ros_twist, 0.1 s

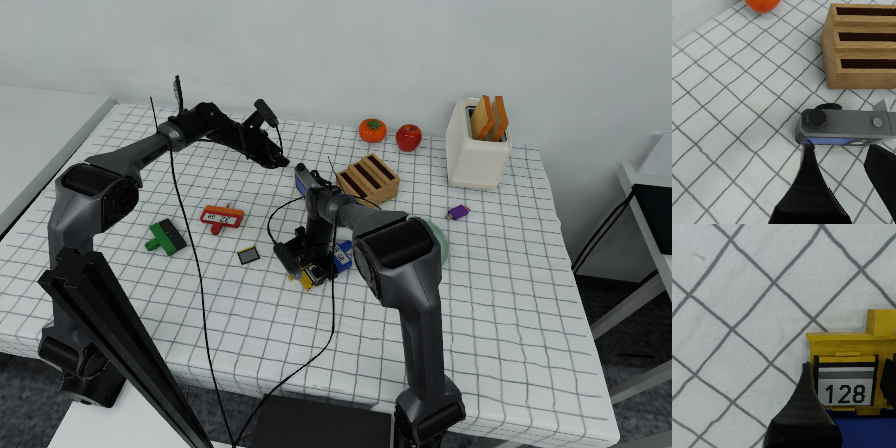R 281 -50 20, -11 12 -99, 73 68 0, 52. L 521 73 139, 41 -54 -73, -78 -63 2, 40. Camera -158 -172 766, 61 9 -78, 16 -99 1

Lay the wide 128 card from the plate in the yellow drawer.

right_twist: {linear: {x: 0.016, y: 0.018, z: 0.002}, angular: {x: 0.00, y: 0.00, z: 0.00}}
right_gripper: {position: 0.052}
left_twist: {linear: {x: 0.000, y: 0.000, z: 0.000}, angular: {x: 0.00, y: 0.00, z: 0.00}}
left_gripper: {position: 0.040}
